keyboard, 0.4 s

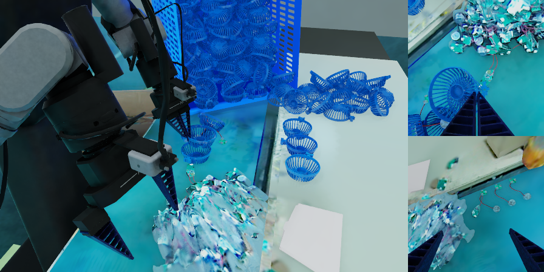R -76 400 353, 47 85 -25, -55 7 -83, 103. L -43 502 756, 42 85 -33, -77 14 -62, 5. Camera 599, 0 55 83, 100 0 0

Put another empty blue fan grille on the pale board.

L> d35 r9 s15 k2 q6 l4 x5
